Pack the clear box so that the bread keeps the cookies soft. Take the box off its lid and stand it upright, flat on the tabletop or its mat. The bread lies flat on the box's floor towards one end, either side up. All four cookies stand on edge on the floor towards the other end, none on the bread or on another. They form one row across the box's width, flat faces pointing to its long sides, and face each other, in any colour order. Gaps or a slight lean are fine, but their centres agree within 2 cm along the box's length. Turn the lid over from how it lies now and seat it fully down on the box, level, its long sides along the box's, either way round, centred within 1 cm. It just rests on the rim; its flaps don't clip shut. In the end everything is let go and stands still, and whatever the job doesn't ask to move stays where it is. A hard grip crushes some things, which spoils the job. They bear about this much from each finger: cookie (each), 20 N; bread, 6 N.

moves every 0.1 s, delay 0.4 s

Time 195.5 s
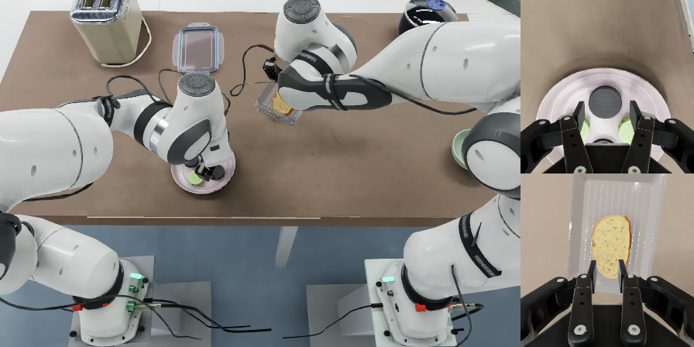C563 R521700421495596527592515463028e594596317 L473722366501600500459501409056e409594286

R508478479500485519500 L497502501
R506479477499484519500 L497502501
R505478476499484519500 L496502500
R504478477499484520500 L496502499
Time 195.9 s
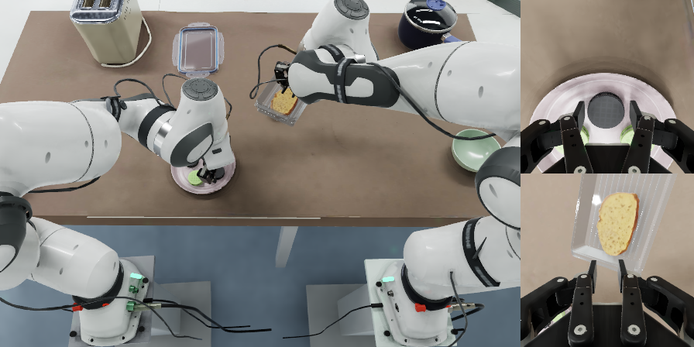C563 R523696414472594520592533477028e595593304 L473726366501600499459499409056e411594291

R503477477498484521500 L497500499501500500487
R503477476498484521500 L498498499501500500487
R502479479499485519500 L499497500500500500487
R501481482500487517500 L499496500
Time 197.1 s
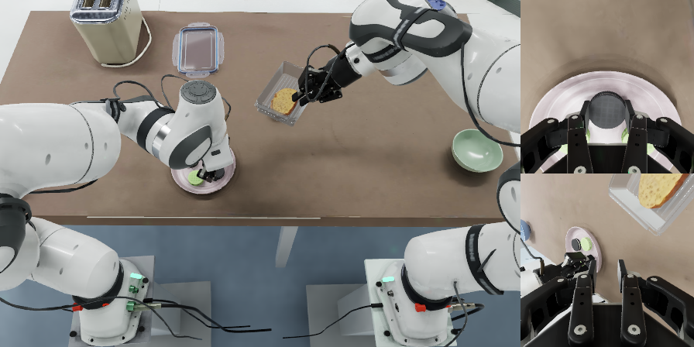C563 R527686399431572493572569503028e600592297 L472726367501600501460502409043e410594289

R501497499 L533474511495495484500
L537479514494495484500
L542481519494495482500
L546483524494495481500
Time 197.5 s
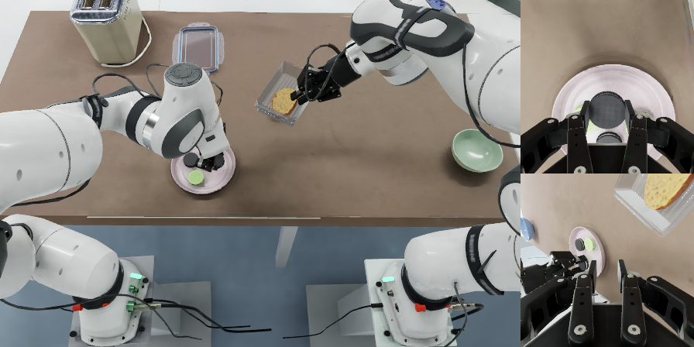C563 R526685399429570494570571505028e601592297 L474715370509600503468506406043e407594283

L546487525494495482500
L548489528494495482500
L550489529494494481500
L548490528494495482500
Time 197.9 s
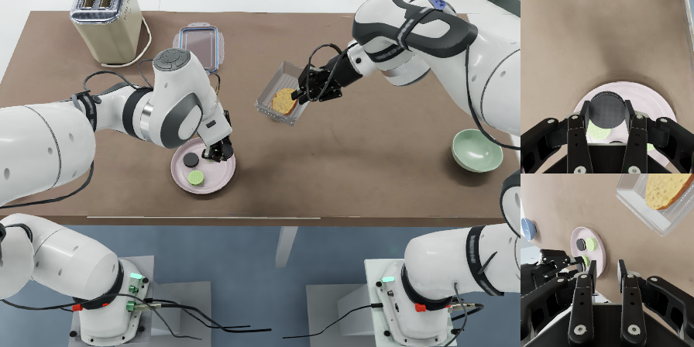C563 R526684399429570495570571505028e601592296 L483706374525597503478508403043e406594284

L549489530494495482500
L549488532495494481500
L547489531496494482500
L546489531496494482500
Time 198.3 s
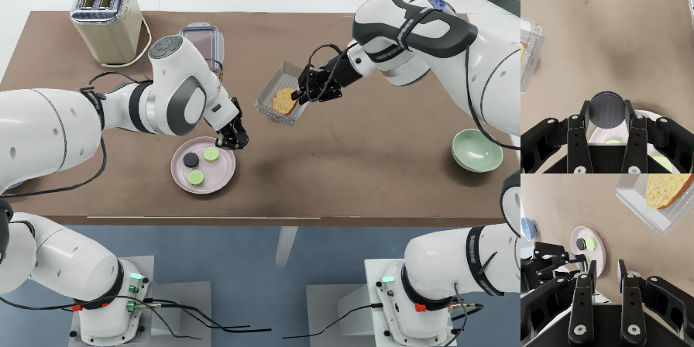C563 R526684399429570495570571505028e601592296 L492702380538593503486508401043e407594289

L543490529496495484500
L540491528497496485500
L536493526498496487500
L528496522499498490500
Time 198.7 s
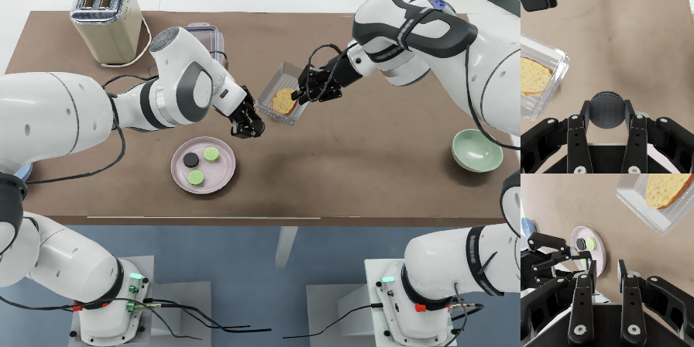C563 R526684399429570495570571505028e601592296 L504697387553585503497506400043e409594296

L524498519499499491500
L522498518499499492500
L521497518499499492500
L520498517500499492500
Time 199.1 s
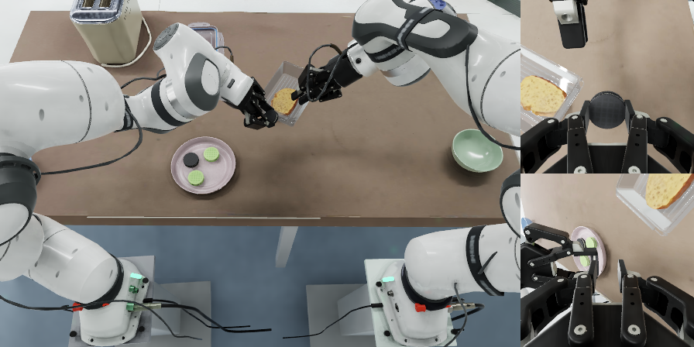C563 R526684399429570495570571505028e601592296 L512694392562578505504503400043e412594301

L520498517500499493500
L519499516500499493500
L519499516500499493500
L518500515500500494500
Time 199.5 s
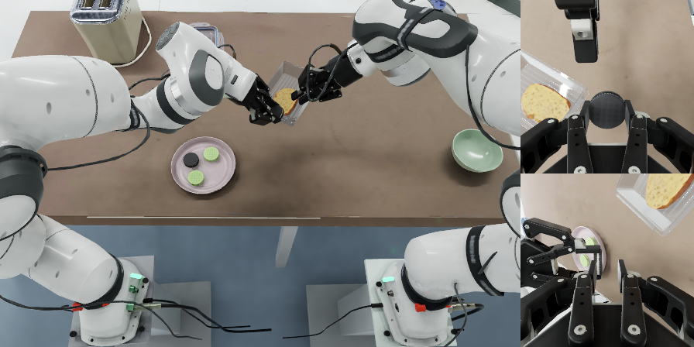C563 R526684399429570495570571505028e601592296 L514693394565576505506502400043e413594303

L515501514500500495500
L513502513501501496500
L512502512501501496500
L511502511501501496500
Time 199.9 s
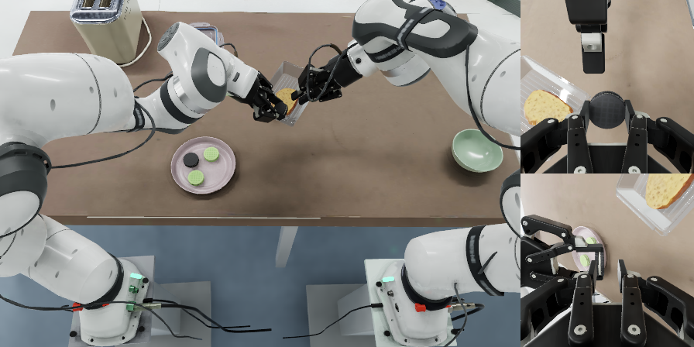C563 R526684399429570495570571505028e601592296 L517692395568573506508501400043e413595304

L511502511501501496500
L509503510501501497500
L507503507
L504502504
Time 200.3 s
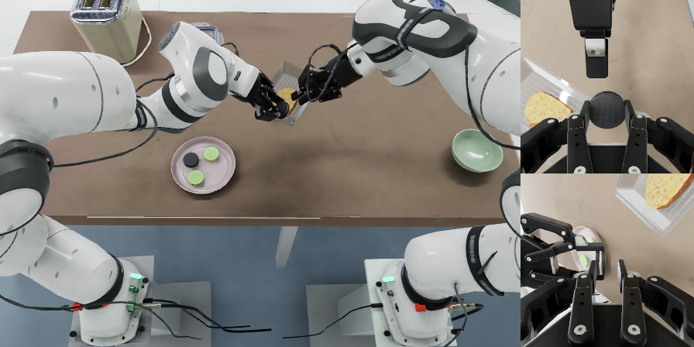C563 R526684399429570494570571505028e601592296 L518691396569572506509501400043e414595306

L502500501
L500498499
L498497498
L498497498
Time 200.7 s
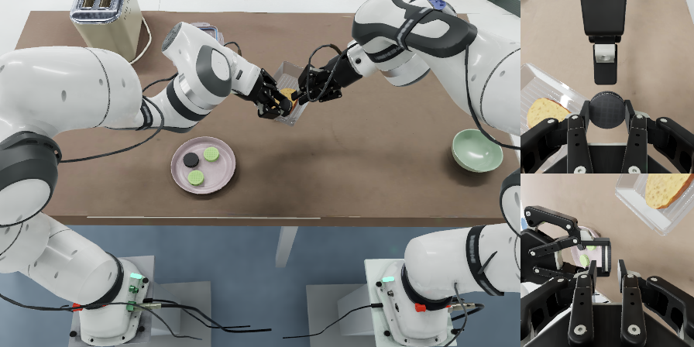C563 R526684399429570494570571505028e601592296 L520693399570571506508501400043e415595308

L498498498
L498498498
L498498498
L498498498
L498498498
L498498498
L498498498
L497499498
L497500497
L497501497
L497502497
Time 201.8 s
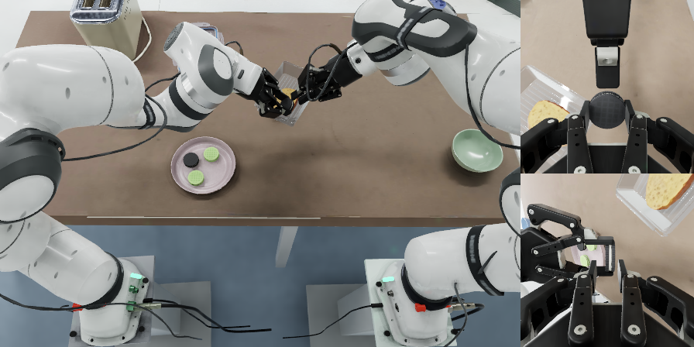C563 R526684399429570494570571505028e601592296 L521693399571570506508501400043e416596309

L498502498
L498501498
hold
hold
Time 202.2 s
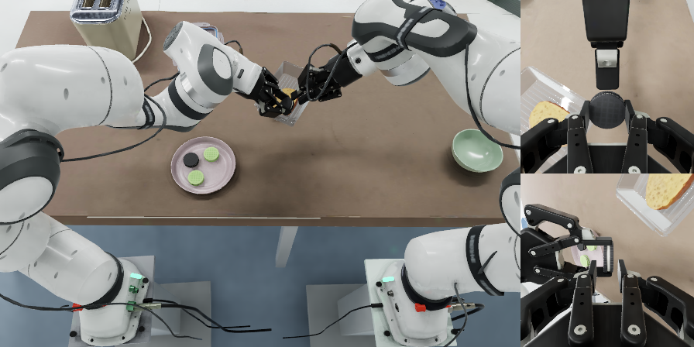C563 R526684399429570494570571505028e601592296 L521692399571570507508502400043e416596309

hold
hold
hold
R495505499
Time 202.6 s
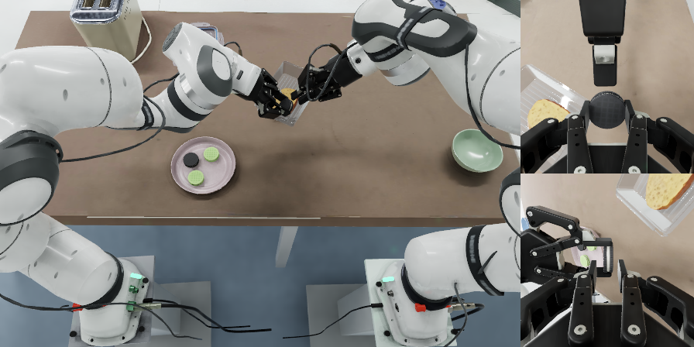C563 R526684399429570494570571505028e601592296 L520692399571570506508501400043e415596309

R490511499
R486515499
R483517499
R486514500
R490510501
R493505502
R495502502
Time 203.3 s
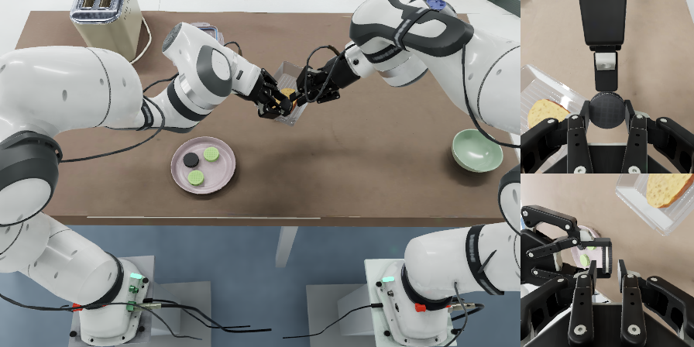C563 R524687398429570493570572504028e600592297 L520692399571570507508502400043e415596308

R495501502
R495502502
R496502501502501499485
R497502500501500499485
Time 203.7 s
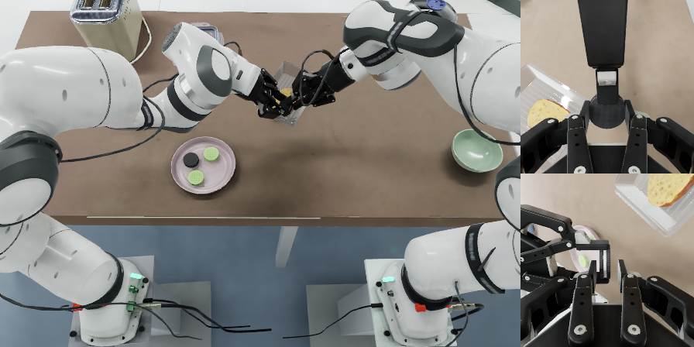C563 R523689398429570493570572504028e600592299 L520692399571570507508502400043e415596308

R499502499501500500486
R500502499
R500502499 L502500500499500500512
R500502498 L502500499499500500512
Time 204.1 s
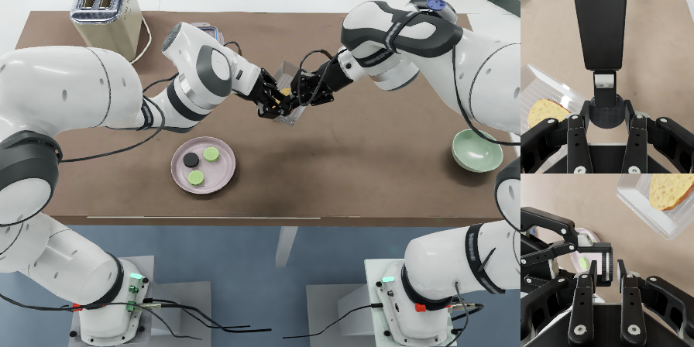C563 R521689399429570495570571505013e600592299 L520692399571570507508502400043e415596308

R500502498 L498496499499500500512
R501501499 L493491500
L483481500
L474473499
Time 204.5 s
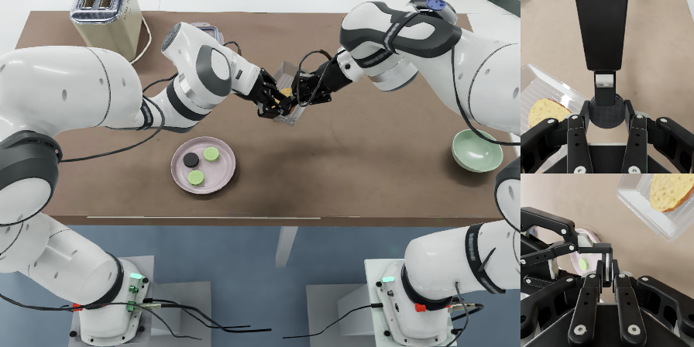C563 R521689399429570495570571505013e600592299 L520692399571570507508501400049e415595308

R502502511499504495500 L464484494499496505500
R502504521498507491500 L457499489497492510500
R502506532496510486500 L453514483495489515500
R500507539495512483500 L452523480495487517500
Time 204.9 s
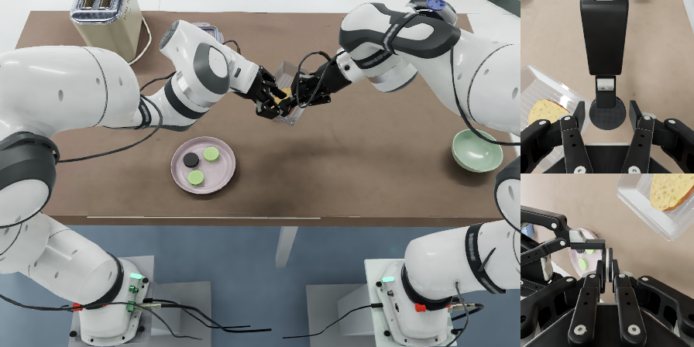C563 R521689398429570495570571505013e600592299 L519690399572570506508500400055e414595307

R498505539495511484500 L458521484496488515500
R498506542495511484500 L458522486497487516500
R499507545495512484500 L456522486497486516500
R500506542495511485500 L460519489497487515500
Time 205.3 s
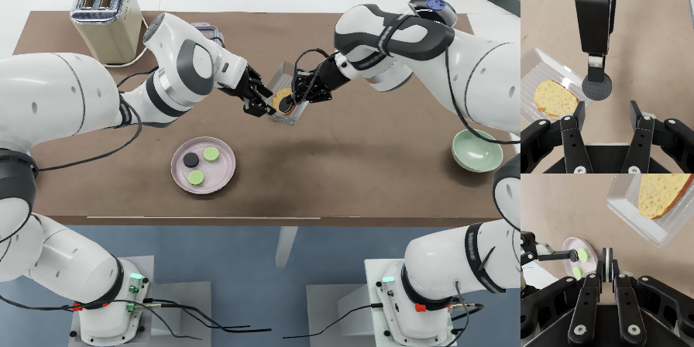C563 R522691404436577500577564499013e599593302 L507689396564576508516496401055e410594299

R500505544495512485500 L459519488498487515500
R501506546495513484500 L457519487497487516500
R501505543496512486500 L461517488498488515500
R500505544496512485500 L459518486497488515500
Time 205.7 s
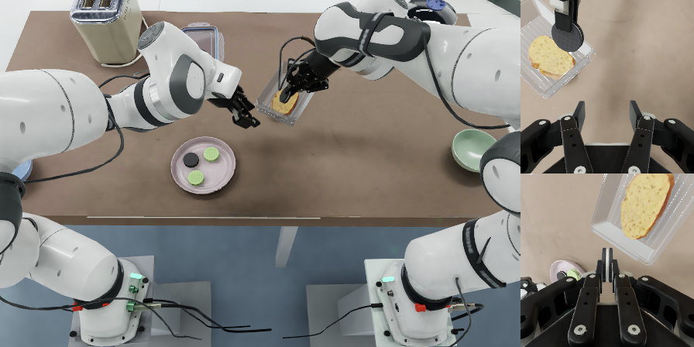C563 R522693414449586503585551489013e597594310 L497696391551585509529493405055e408594293

R500506545496513484500 L457518485496487516500
R500505541496512485500 L461516486497488515500
R501504542495512485500 L460518486497488515500
R504505544495513484500 L460520486497488515500
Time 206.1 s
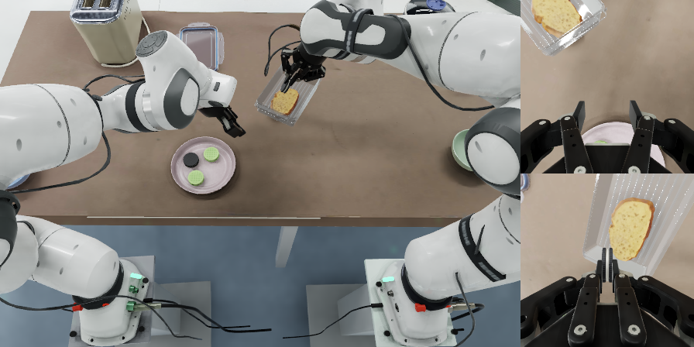C563 R522695424461592505590539479013e596596319 L487702388539591511541493409055e408594288

R506504543496513484500 L461521487497489515500
R506507548496514482500 L469528490498491512500
R506511551496515481500 L477535493499494509500
R506509543497513484500 L485529497501496507500
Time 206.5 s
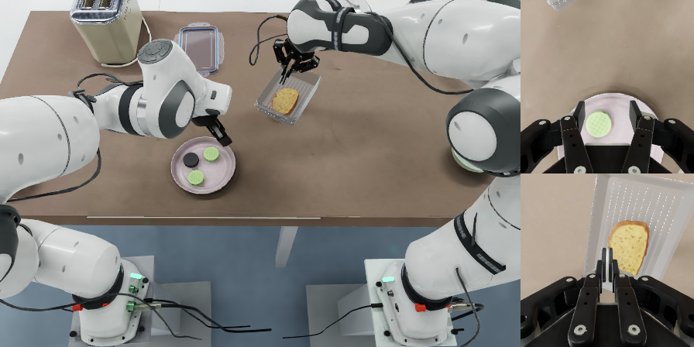C563 R521698433474597505592526469013e593601329 L477708384525596509553494415055e409594285

R506517535499510488500 L493521501502498504500
R508524527500508491500 L499512504502500503500
R511518518500506493500 L502507506
R512508514501505494500 L503505507
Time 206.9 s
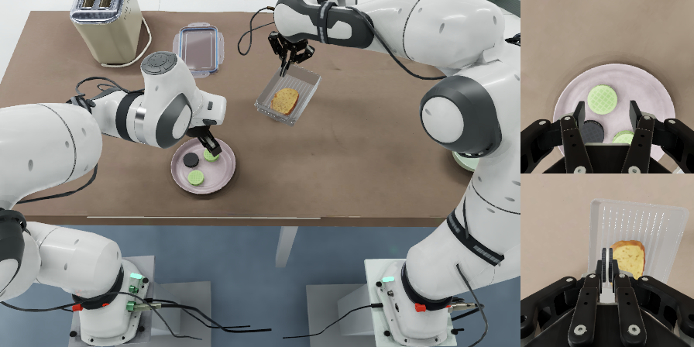C563 R521701444491600502590509458013e588609341 L467717379514599507561497421055e410595283

R512507512501505494500 L503504507
R511509511501505495500 L503504507
R511509511501505495500 L504504505
R511513511501504495500 L504503504
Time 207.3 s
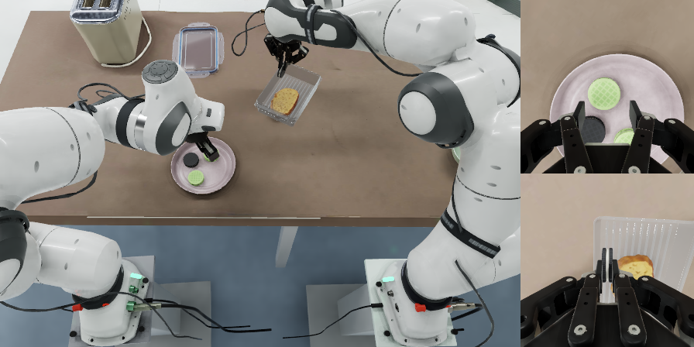C563 R520708448494600501589505456013e585615347 L466719379513599507562498421055e411595284

R510513512502504495500 L504502503
R510512512502504495500 L503499502
R510510512502504495500 L503498502
R510506512502504495500 L501497501
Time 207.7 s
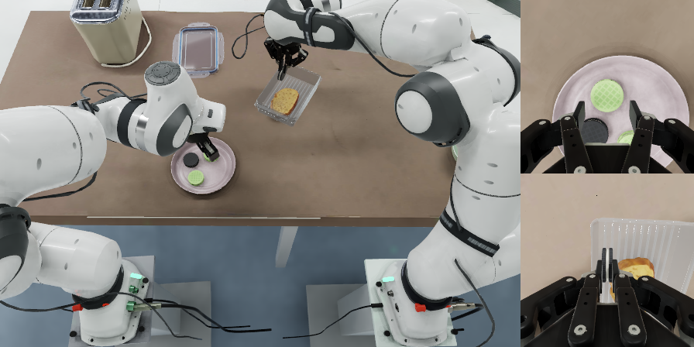C563 R520712448495600499589504455013e584616348 L466720380511599509562500421055e411594285

R510505512502504495500 L500498500
R510505512502504495500
R510506513503504495500
R510505513503504496500 L499499499
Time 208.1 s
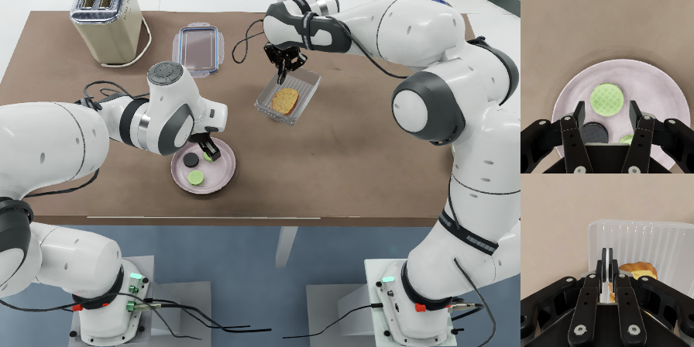C563 R520716448496600498589503455013e584618350 L467720380511599509561500421055e411594287

R510503513503504496500 L499499499
R510501512503504496500 L499499499
R510501511502504496500 L499499499
R510501511502504496500 L499499499
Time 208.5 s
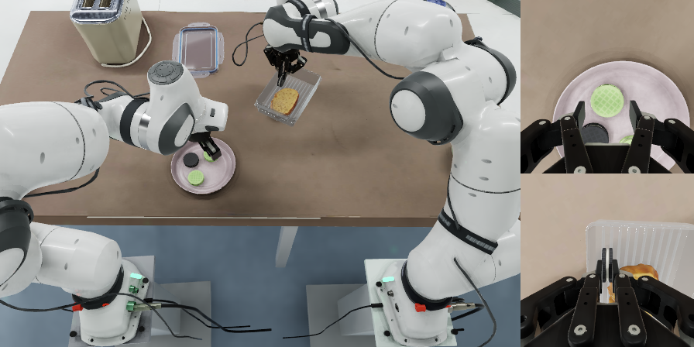C563 R520718447496600498589503455013e583619350 L467720381511599509561500421055e411594287

R510501511502504496500 L499499499
R510501511502504496500
R509500510502504496500
R506500507501502497500
R504500504
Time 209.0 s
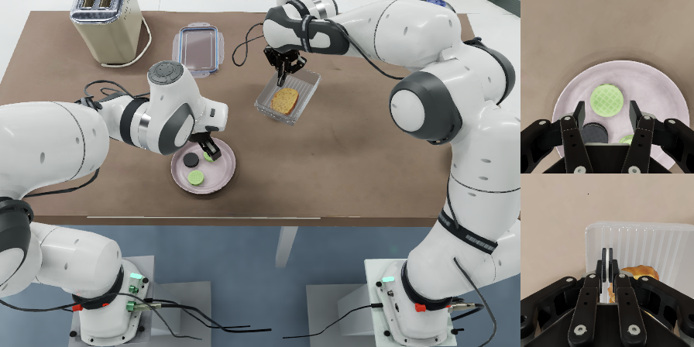C563 R520718448496600498589503455013e583619351 L467720380511599509561500421055e411594287

hold
hold
hold
R501500498
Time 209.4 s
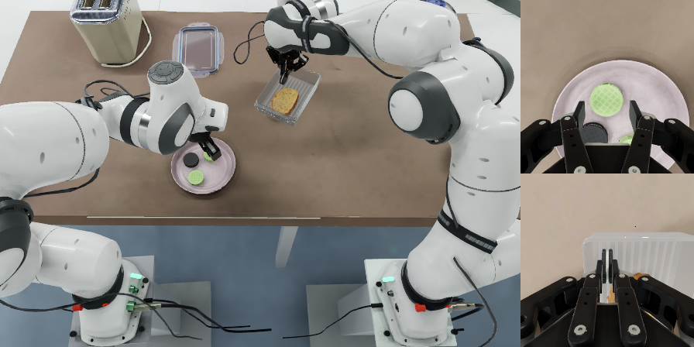C563 R522718451499600500588501452013e583620351 L467720380511599509561500421055e411594287

R501500498
R501500498
hold
hold
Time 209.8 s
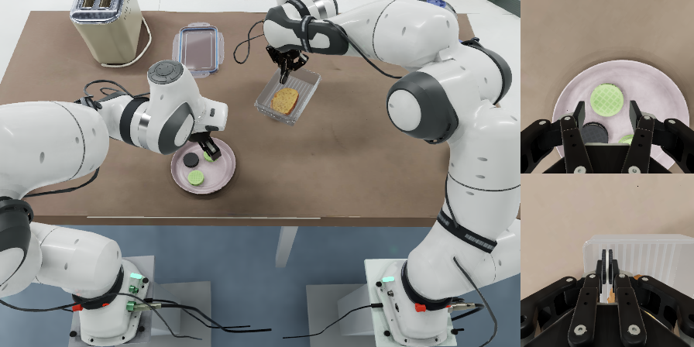C563 R523718451499600500588501452013e583620352 L467720380511599509561500421055e411594287

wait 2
R500500499500500500507 L500500500497500504500
R500500499500500500507 L501501500495500508500
R500499499500500500507 L502501502494500510500
R499498500 L506503503494499509500
R499494500 L508506504495500505500
R499491500 L509509503495500502500
R499485500502500501500 L508517503496500500500
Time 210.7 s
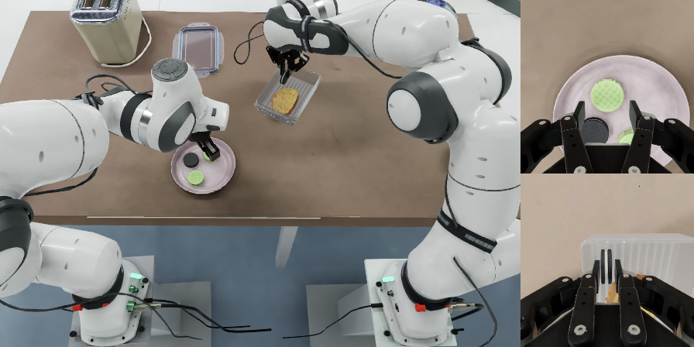C563 R523719451500600499588500452020e583620352 L465719380506600506561501421055e412594287

R500479501 L507524503497500500500
R500471500 L507527502
R500465499503500501500 L509528503
R500458494502499503500 L509524503
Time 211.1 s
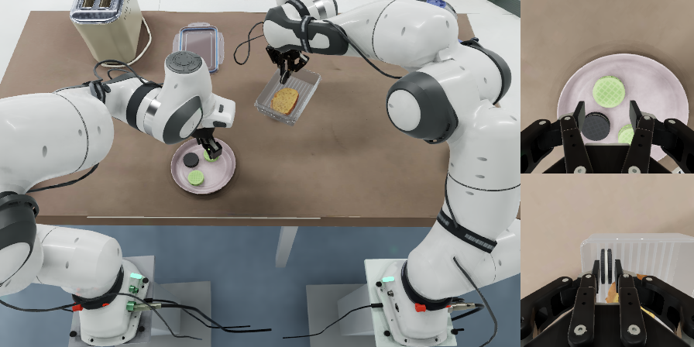C563 R523719451500600499588500452020e583620351 L465718380499600504561503421055e413594289

R500454488502497505500 L508519503
R501458474502493510507 L507514503
R502464460502489516507 L507511503
R504476460502489515507 L507510503
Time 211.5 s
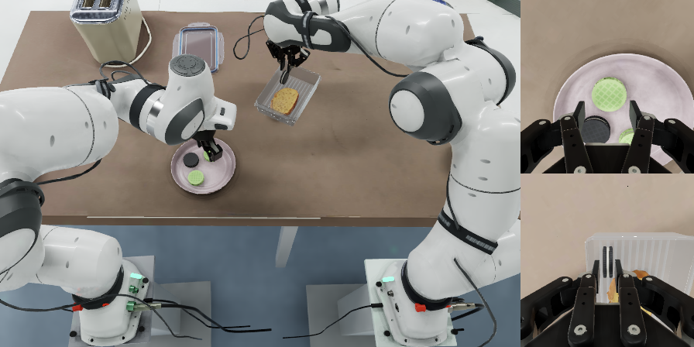C563 R523711451499600502588502452020e584617349 L465723380498600502561503421055e413594293

R509482455503488516500 L506509502
R509484450504487518500 L504507501
R506488458503490515500 L502504501
R508487455504489515500 L501501501
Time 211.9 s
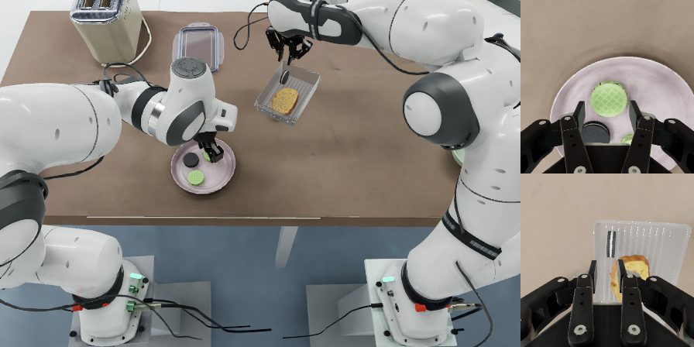C563 R521701448491600504590509457027e587612344 L466724380499600502561502421055e414594295

R507485453505488517500 L501499501
R505487462505490514500 L501497501
R509486459506490515500 L501497500500500500487
R508484456506489516500 L500497500500500500487
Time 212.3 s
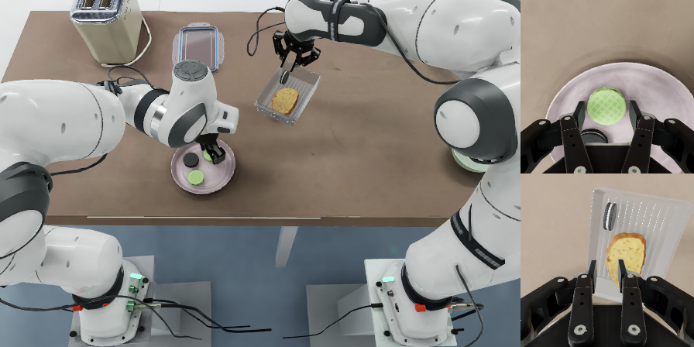C563 R522697437476597503591524467028e593603333 L467727380499600501561501421055e414594297

R507487464506491514500 L499498499500500500487
R510486461507491514500 L499498499
R509485457507490516500 L499498498
R507488464506492513500 L499498498
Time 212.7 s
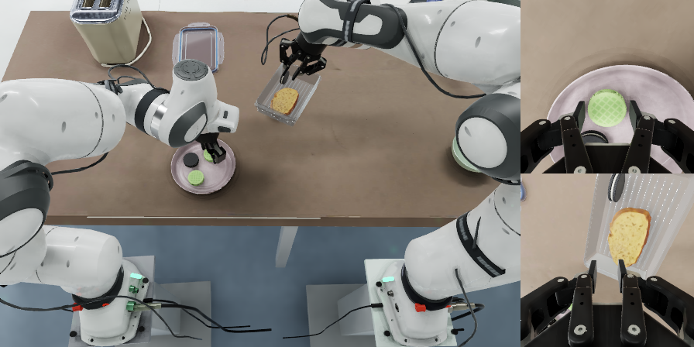C563 R523694426461592501590538477028e596598322 L467727381500600501561501421049e414594298

R510487460506491514500 L499497498
R510484457506489516500 L499496498
R509486464505491514500 L499496498
R510486466505492513500 L499482499501501498500
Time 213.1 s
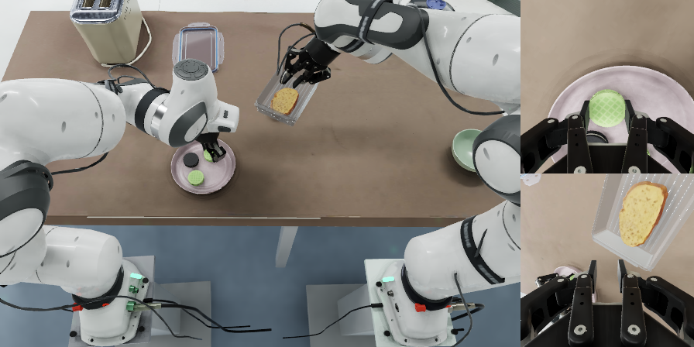C563 R523690415446584499584554489028e598594311 L467726381500600502561501421043e414594298

R508486467505493513500 L499468499502503496500
R505489474505495511500 L507457501503506492500
R505492483504497507500 L514449502505510488500
R504494490504499504500 L514458500505509489500
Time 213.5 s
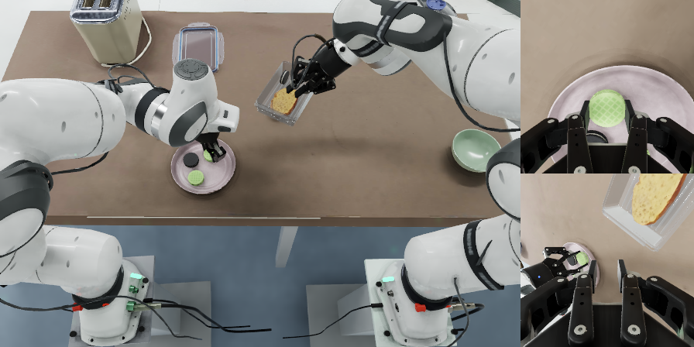C563 R524687406436577495577563498028e599593304 L467726381500600501561501421043e414594297

R502495494503500503500 L522467502505511487500
R502496495503500503500 L531475504505512485500
R502496495503500503500 L532481506505512485500
R502497496502500503500 L537483511506512484500
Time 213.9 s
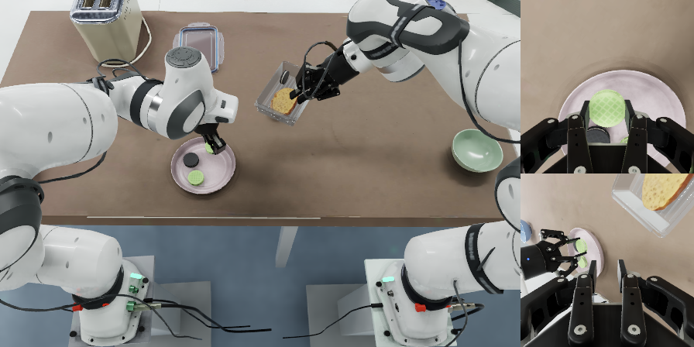C563 R525685400431572493572569503028e600592298 L470717383506600504558499419043e413594292

R503497497 L540483513506513483500
R502498499 L538486513506512484500
L541487516506513484500
L544488518506513483500
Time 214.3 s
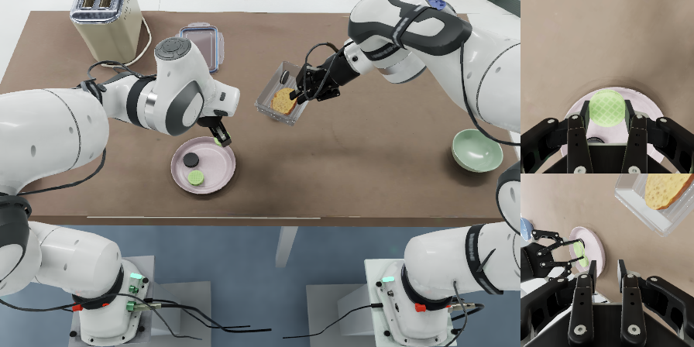C563 R525685399430571493571570505028e600592297 L478709384519598507550497413043e411594288

L541491518505512484500
L543491519505512484500
L545490521506512483500
L541491520506511485500
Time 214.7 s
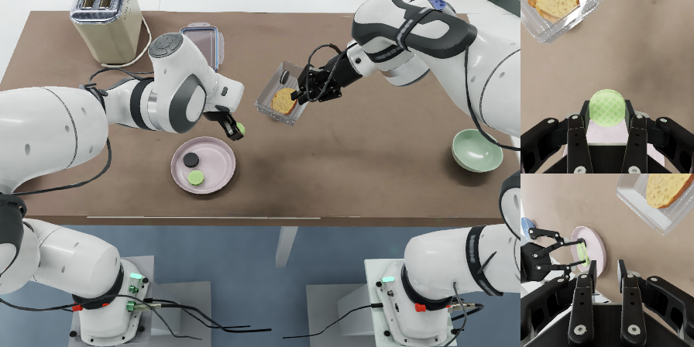C563 R526684398429570495570571505028e601592295 L490702387536593510537496407043e410594290

L540491520506511485500
L537492520506510486500
L534492520506509487500
L529494518506508489500
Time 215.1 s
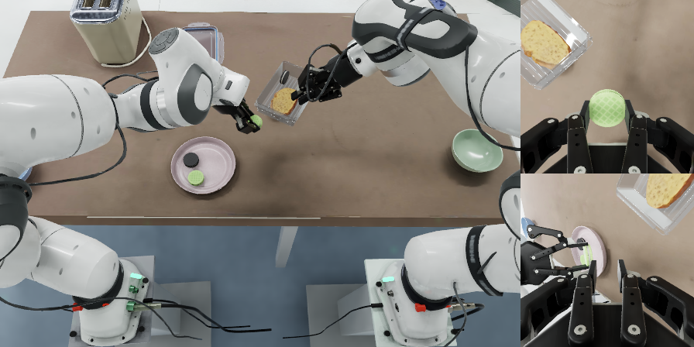C563 R526684398429570495570571505028e601592295 L500698390549587509527495404043e410594295

L520498515505505492500
L517499513504504493500
L514499512504503494500
L514499512504503494500
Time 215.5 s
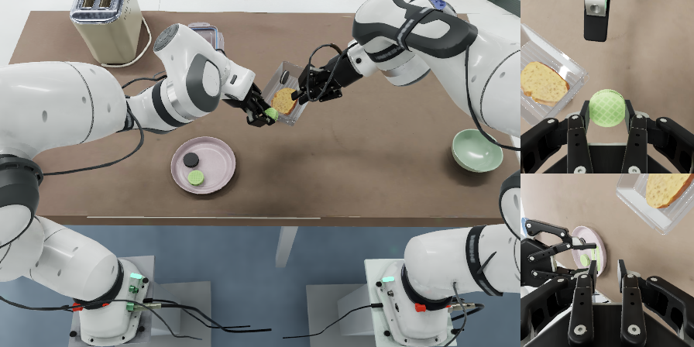C563 R526684398429570495570571505028e601592295 L511695393560579507517496401043e412594300

L513499512503503494500
L512500511503503495500
L512500511503503495500
L512500510503503494500
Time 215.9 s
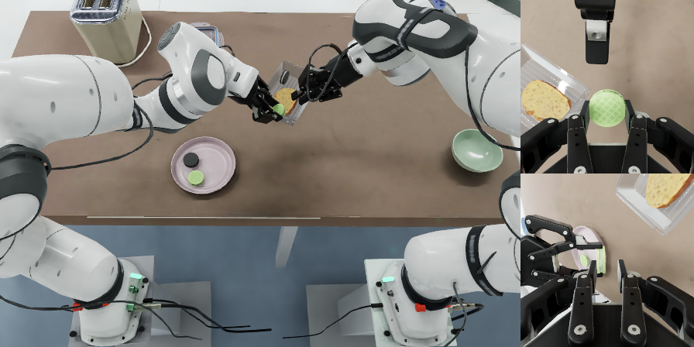C563 R526684398429570495570571505028e601592295 L515693395565576506512498401043e414595304

L510500509502503495500
L507502508502502496500
L505502508502501497500
L504503507502501497500
